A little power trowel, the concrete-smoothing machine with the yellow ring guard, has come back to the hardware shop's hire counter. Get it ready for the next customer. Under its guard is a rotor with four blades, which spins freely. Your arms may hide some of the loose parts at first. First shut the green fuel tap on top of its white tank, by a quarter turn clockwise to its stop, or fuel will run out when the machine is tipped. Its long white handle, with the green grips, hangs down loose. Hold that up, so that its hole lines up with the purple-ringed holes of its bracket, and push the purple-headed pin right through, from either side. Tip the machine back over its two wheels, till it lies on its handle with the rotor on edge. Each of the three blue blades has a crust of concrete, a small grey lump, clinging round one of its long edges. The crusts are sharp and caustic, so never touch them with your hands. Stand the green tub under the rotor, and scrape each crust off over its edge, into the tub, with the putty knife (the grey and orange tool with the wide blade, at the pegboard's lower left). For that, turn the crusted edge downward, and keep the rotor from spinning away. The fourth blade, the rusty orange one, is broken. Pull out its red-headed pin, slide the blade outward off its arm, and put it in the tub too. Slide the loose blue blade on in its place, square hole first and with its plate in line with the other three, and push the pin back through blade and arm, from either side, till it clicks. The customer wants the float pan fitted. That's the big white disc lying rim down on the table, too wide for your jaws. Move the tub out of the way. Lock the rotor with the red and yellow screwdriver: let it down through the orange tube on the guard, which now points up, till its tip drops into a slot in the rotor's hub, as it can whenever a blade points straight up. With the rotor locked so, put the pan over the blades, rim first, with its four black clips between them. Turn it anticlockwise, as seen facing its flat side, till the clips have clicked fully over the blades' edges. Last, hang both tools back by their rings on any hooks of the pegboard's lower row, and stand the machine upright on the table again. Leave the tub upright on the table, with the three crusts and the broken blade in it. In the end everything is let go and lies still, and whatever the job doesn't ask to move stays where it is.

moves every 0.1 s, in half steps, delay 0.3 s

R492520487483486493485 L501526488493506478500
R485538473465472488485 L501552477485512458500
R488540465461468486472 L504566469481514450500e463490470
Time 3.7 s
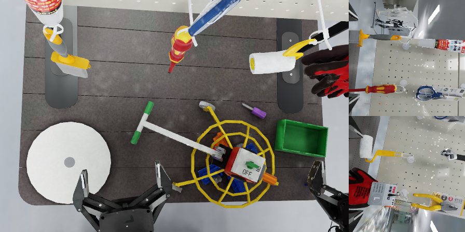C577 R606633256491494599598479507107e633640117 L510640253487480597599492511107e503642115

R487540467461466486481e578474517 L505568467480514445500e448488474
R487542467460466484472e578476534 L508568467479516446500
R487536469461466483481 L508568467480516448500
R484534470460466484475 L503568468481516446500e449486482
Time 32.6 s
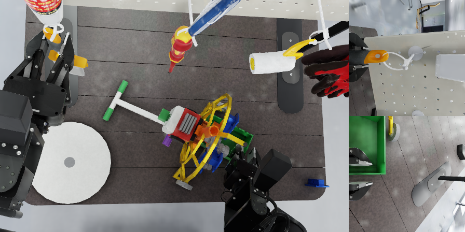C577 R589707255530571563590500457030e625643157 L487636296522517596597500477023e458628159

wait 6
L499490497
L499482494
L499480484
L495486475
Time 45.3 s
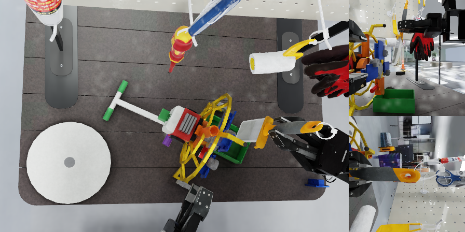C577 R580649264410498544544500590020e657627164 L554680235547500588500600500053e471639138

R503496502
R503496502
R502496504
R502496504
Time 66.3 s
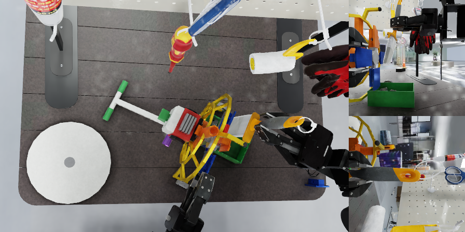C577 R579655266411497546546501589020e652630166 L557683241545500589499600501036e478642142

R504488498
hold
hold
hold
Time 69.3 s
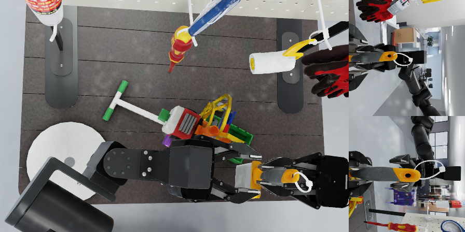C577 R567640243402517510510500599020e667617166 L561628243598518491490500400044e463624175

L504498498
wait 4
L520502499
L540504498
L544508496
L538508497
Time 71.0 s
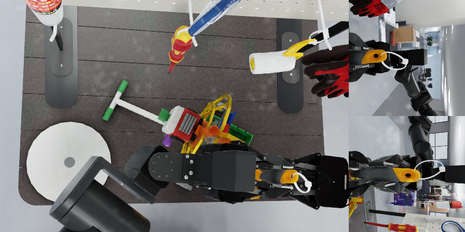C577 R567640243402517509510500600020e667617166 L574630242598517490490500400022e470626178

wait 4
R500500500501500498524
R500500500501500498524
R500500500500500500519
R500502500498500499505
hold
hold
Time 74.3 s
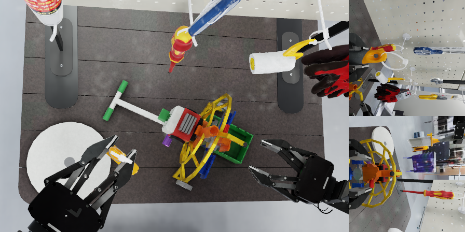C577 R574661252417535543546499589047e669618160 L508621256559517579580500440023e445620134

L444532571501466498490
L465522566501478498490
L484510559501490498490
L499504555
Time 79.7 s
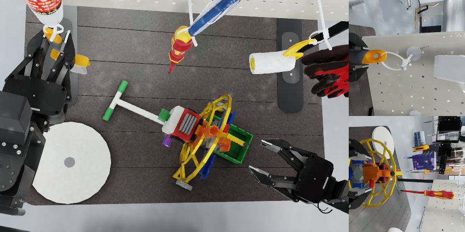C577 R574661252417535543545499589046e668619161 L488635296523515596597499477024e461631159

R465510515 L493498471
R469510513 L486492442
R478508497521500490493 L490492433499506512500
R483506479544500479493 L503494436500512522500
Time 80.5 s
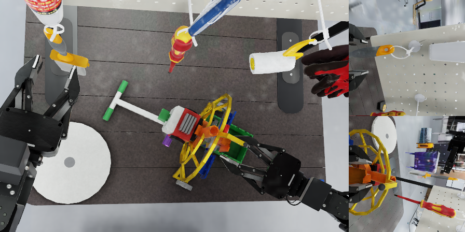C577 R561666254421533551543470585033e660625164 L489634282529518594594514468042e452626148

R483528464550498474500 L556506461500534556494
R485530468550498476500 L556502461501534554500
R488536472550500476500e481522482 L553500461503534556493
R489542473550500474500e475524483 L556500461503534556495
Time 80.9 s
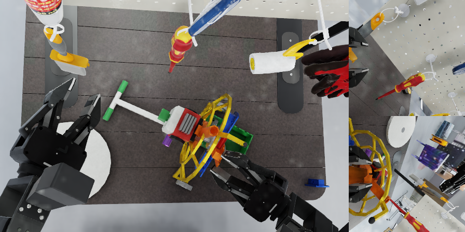C577 R558670247426525562532431566033e660627160 L500636273540532586570549449034e442615149

R491544477550500474500 L556500461503534556493
R494544484550500474500 L556500461504534554500
R495546489550500474500 L553500461504532554500
R497544493550500474500 L553500461501532554500
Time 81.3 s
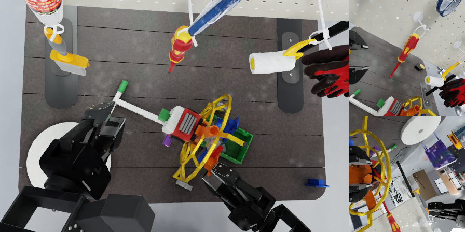C577 R556676243430512570516406532033e655631158 L510637265544549576530572437027e437606156

R499540497546500476500 L558502462503534553500
R502538501544500479500 L560502461504534551500
R501524503523500487484 L562514460503534553500
R499512502503500495484 L563520461504534551500
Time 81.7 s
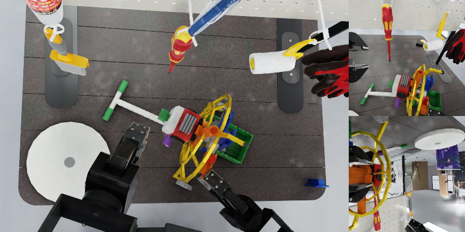C577 R556683241431499572500400498033e649634158 L519638258538563568488576436024e438603163

R501500503500500500490 L566534460501532552500
R501498503500500500492 L569542460503532553500
R501498503500500500492 L577552458503534553500
R501498503500500500492 L576562457501534554500
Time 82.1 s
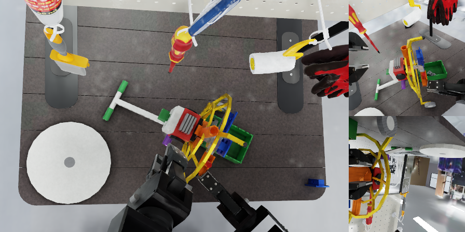C577 R556687241430494572492402484026e645637159 L531642250526575561445564446024e445604175

L577564458501534554500
L576564460501532554500
L557560481502524540500
L535558502502516526500
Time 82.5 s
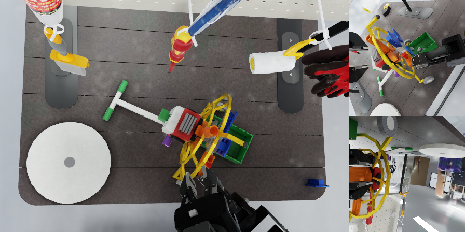C577 R556687241430494571492402484026e645637159 L546653241508581558413535464024e459609187

L510552521501506513500
L502546528
L495526518
L499510502
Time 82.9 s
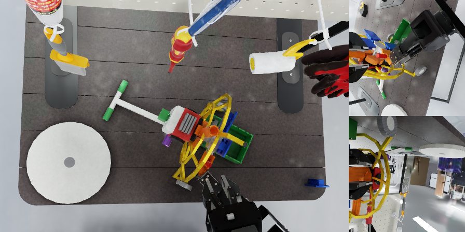C577 R556687241430494571492402484026e645636159 L557666239497581559403511479024e474613194

hold
hold
hold
hold
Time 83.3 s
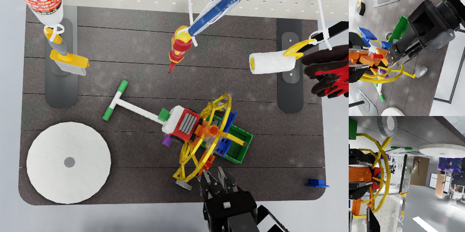C577 R556687241430494571492402484026e645636159 L556669242496581559403511479024e475613195

R502500501 L501514513497498501500
R501500498 L499526526494498501500
L499526526496498502500
L500522522
L504522512
L501524506
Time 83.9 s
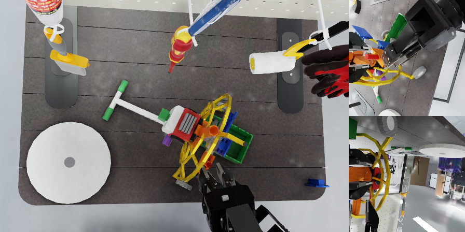C577 R556687241430494571492402484026e645636159 L556674245495582556403509478024e477614195

L499514502497500501476
L499504502499500502476
L501498503500500500487
L501498503500498500490
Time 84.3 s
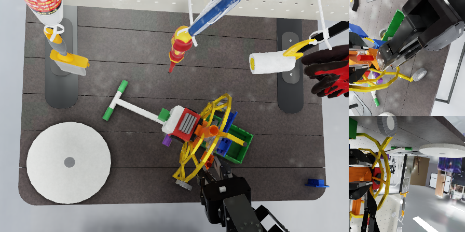C577 R556687241430494571492402484026e645636159 L557678246494583556403509478019e478615195

L499498502500498500490
L498496503501500498490
L499496504
L499498502
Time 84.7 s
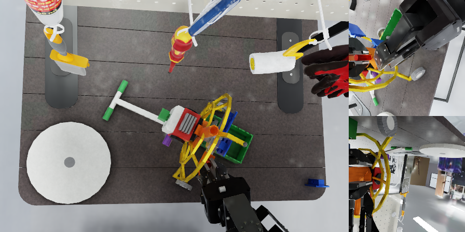C577 R556687241430494571492402484026e645636159 L557678246494583555403508477011e479615195

L499498502
L499496504
L499496504
L501496503
L499498502
L498498503
L499496504
L501496503
L501496503
L498496503
L498496503
L499498504
L499498504
L501496503
L498496503
L498498503
L499498504
L501496503
L501496503
L498498503
L499496504
L501496503
L501496503
L499486502
L497474501
L497468501
L497466501
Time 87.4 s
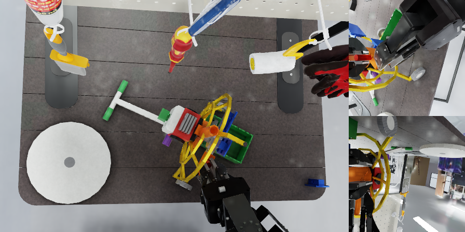C577 R556687241430494571492402484025e645636159 L557678246494583555403508478011e478615195

L497456498
L495446497
L497464501
L498486503
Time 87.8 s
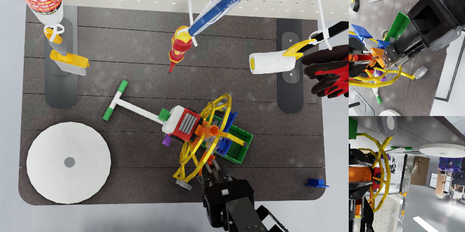C577 R556687241430494571492402484025e645636159 L556672245494583555403508478011e477613195

L496496502
L497498501
L499498502
hold
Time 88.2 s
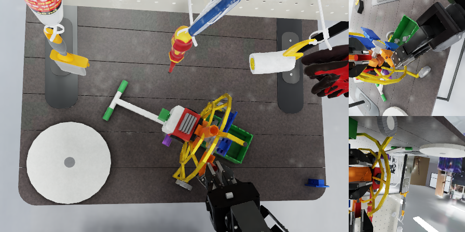C577 R556687241430494571492402484025e645636159 L556667245495583556403509478011e476612196

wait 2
L488474496504486481490
L476448493507476461490
R498486499479500510490 L469442488510472451490
R497470498456502521490 L470442487511468449490
R497462501449502525490 L475458480508470452490
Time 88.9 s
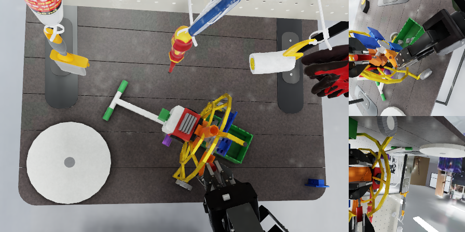C577 R556687241430494571492402484025e645636158 L554663245499582557406518472011e472613193

R501460503447502527490 L480470479508474457490
R503460507447500527490 L483486476506476460490
R506462509447500527490 L487496477506476460490
R508464513449500525490 L488506472507476461490
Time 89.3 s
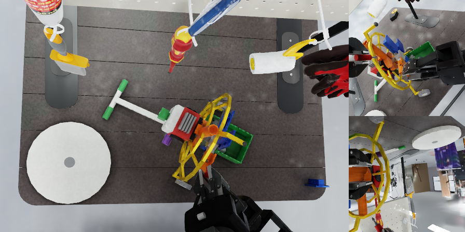C577 R555680241431508572510403520025e652633157 L548651242515574566430555455011e462618181

R510466517449500525490 L488510472506478463490
R512468521446500526490 L489512470503478463490
R513472523447500524490 L488508472506476463490
R513476526449500525490 L492510473506478463490
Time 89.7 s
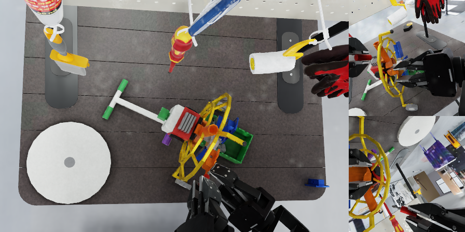C577 R556673243428520567526419552025e657629157 L546650238522565573454573450011e460624171

R514478529449500525490 L492510473504478462490
R516484530449500525490 L493514475504476462490
R516486533449500525490e487504515 L496518478504476462490
R515492532453500523490e483506518 L501524481504478462490
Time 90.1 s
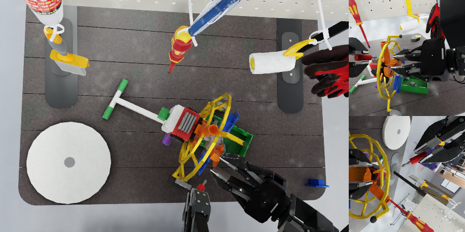C577 R559667249422531555540457581025e659627159 L543652233526552581489585449011e460630157

R514494529456500521490 L503528485506476463490
R508498517476500510490 L506534487506476463490e539524405
R503500507494500501490 L503526492500486478490e526514438
L493514495498494496490
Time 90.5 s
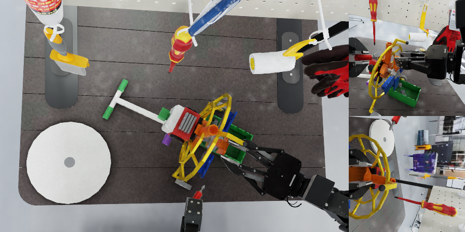C577 R562665255416534542544497590025e658627162 L544655230525539588522587455011e464635144

hold
hold
hold
hold
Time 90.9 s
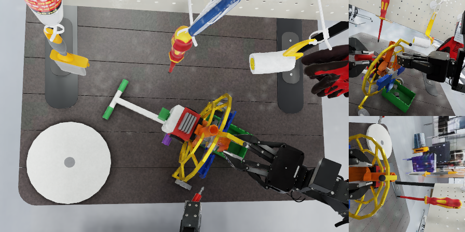C577 R563665256416535541544499590025e658627164 L544658229523537590532584457011e469638135

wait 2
R500484500 L511514512499496494490
R500466500 L520528524498492489490
R499450502 L521534529496490488490
R498446503 L518534530496488488490
R499464502 L518532527496484481490
R499482502 L516532526494482477490
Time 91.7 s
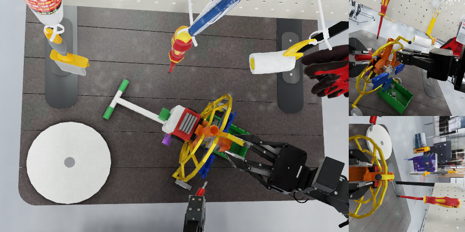C577 R563661256416536541544500590025e659626164 L548663233521536591539582458011e474640134

R520494489 L513530523494478474490
R541494480 L513528523493476471490
R546520486495500489490 L506518512494486484490
R541540497489500480490 L497506505498496496490
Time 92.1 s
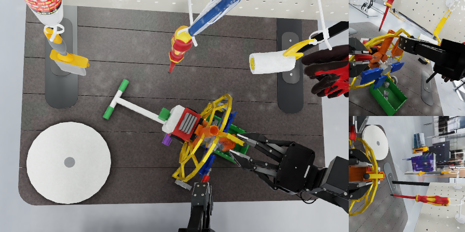C577 R564657256416535541544499590025e660624165 L551668237517536592555574461011e484643132

R540566513483500464490 L496502502e487500515
R546592525476500450490 Le485500519
R535584527479500456490 L499496504
R526572525482500463490 L502496501
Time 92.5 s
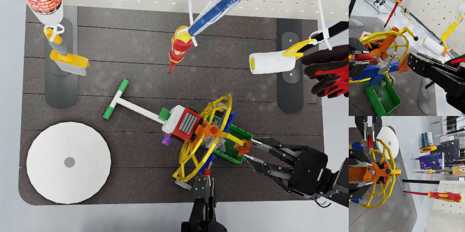C577 R573664254421547539545500590025e664621164 L553672239513537592565567464011e491644130

R515570513487498477490
R503564509495498489490
R503572499 Le487500515
R497568498 Le486500517
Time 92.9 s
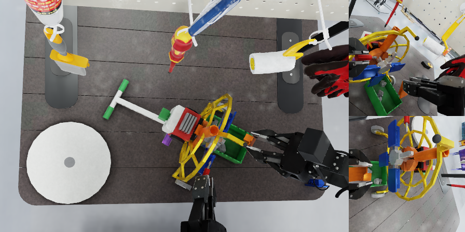C577 R582684260441575530545500589025e658620175 L553672240513537592565567464011e489644132

R497564493 L499496504
R496558492 L500498500
R497532493500500500518
R497512493500500500518
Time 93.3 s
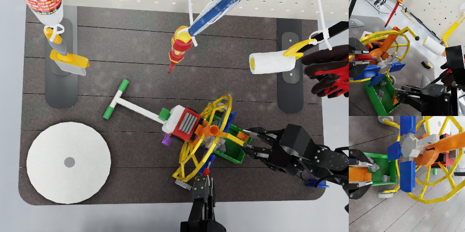C577 R582696261443577529545499589025e654622177 L553672240513537592565567464011e488644133

R495502497500498500514
R495500497
R495498497
R496498499
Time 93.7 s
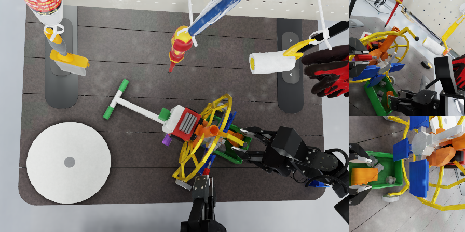C577 R582702260443577529545500589041e652624176 L553671240513537592565567464011e488644133

R496498499e496506495
R496498499
R495498497
R497498498
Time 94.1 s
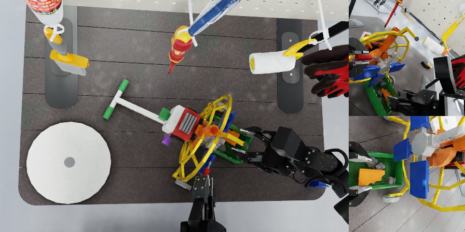C577 R582702260443577529545500589042e652624176 L553671240513537592565567464011e488644133

R497498498
R497498498
R497498498
R496498499
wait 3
R510470492
R523442484502502501500
R552450460514522507500
R565472433524540514500
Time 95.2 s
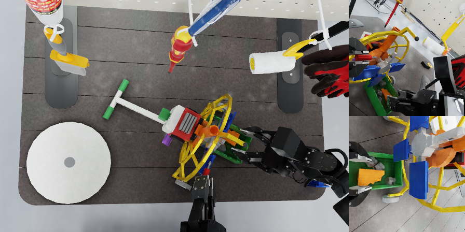C577 R582700259443577528544500590042e654624172 L553671240513537592565567464011e488644133

R581502400524548519500
R579506396527550521500
R584516392526552518500
R584518392525554520500
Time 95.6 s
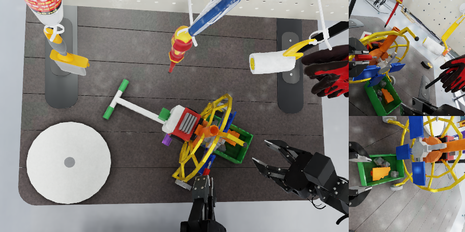C577 R593691252446567551563492578042e665622158 L553671240513537592565567464011e488644133

R590530404525552520507e478508380
R597540419525552520507e449530394
R602548437524552519514
R602552454523550516510
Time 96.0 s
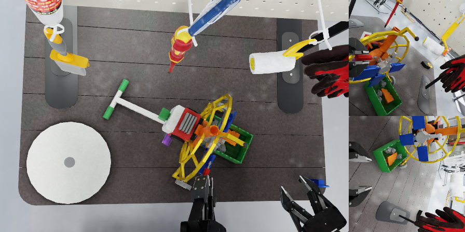C577 R613691232466540585591490541044e669621129 L553671240513537592565567464011e488644133

R582542469518540512506
R561532479513528509500
R532512495508514503500
R512506501
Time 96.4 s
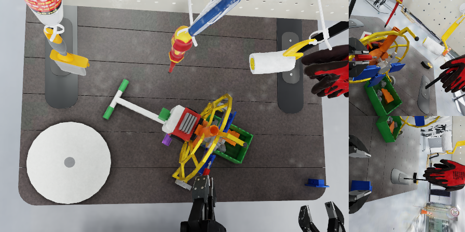C577 R630698222491522597600497510057e658628116 L553671240513537592565567464011e488644133

R502498504
R502498504
hold
hold
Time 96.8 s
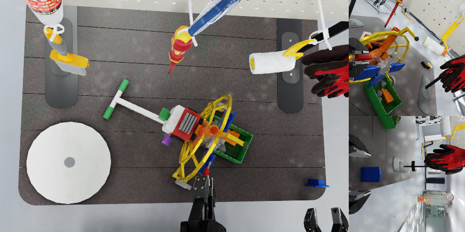C577 R636701221500518598600499500058e651632116 L553671240513537592565567464011e488644133

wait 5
R500506522500500500495
R500510546500498500495
R498510549502498501493
R497510544500500500495
R494510537499500502494
R495506535
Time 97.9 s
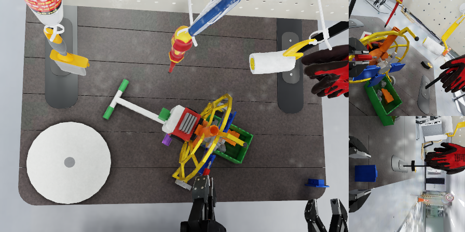C577 R637702227499518598600499501053e650634119 L553671240513537592565567464011e488644133

R496506519500500500476
R497504505500500500477
R495504497500498500486
R495504497498498499490
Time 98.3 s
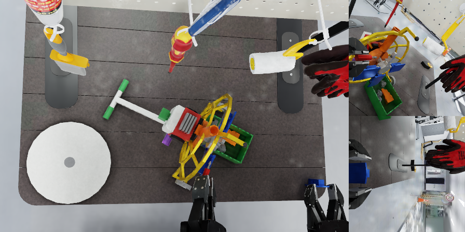C577 R637703234500518598600499500043e648636124 L553671240513537592565567464011e488644133

R495504497497500501490
R495504497499500502490
R495504494
R496506495
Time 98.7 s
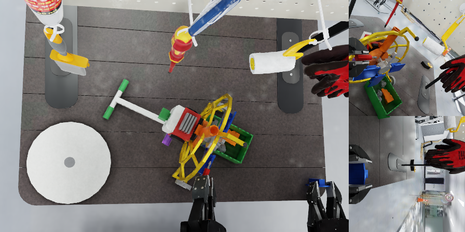C577 R637703235500518598600499500036e648636125 L553671240513537592565567464011e488644133

R495504497
R495504497
R495504497
R495504497
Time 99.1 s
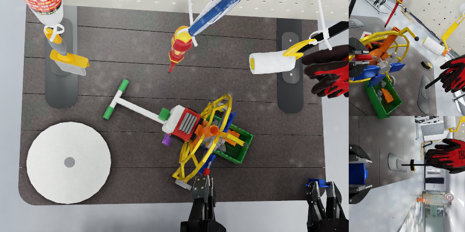C577 R637703235500517598600499500036e648636125 L553671240513537592565567464011e488644133

R495504497
R495504497
R497504498
R498504496
R498504496
R497504498
R498504496
R499504497
R499504497
R499504497
R499504497
R499504497
R499504497
R499504497
R499472497
R499442497
R484410506503488499490
R469398513503480499490
R444402522503466499490
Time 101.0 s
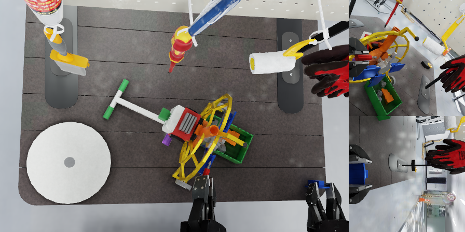C577 R636701234500519598600500500036e651634123 L553671240513537592565567464011e488644133

R419414527504452501490
R409420530504446501490
R408422531504446501490
R410418533504446501490
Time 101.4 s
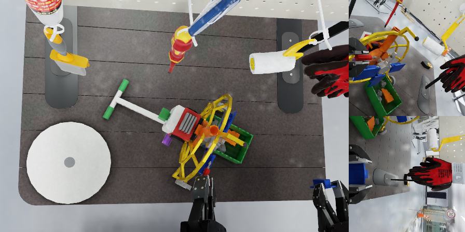C577 R626684236480520596598500520036e664624122 L553671240513537592565567464011e488644133

R408418531504446501490
R406422535504448501490e505500557
R403430538504448501490
R403438542506454502490
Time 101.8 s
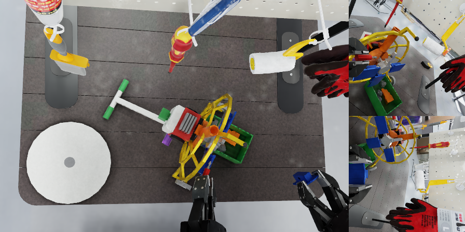C577 R606671241443520580582501558036e672619132 L553671240513537592565567464011e488644133

R405450546506458502490
R413466542506470502490
R426472544506484502490
R440482534503492499490
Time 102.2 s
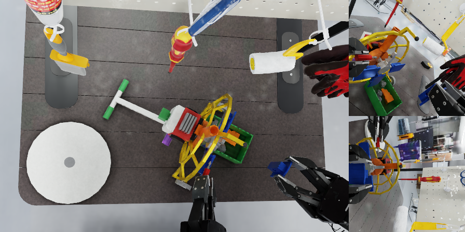C577 R583660247415519550551502586036e668622146 L553671240513537592565567464011e488644133

R452486530
R475490519
R493492507
R503492507
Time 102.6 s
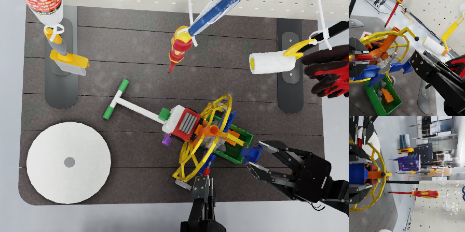C577 R570657254412519544544500590036e661627156 L553671240513537592565567464011e488644133

R501492506
R502492504
R502492504
R502492504
R502492504
R502492504
R502494504
R502494504
R502496504
R502496504
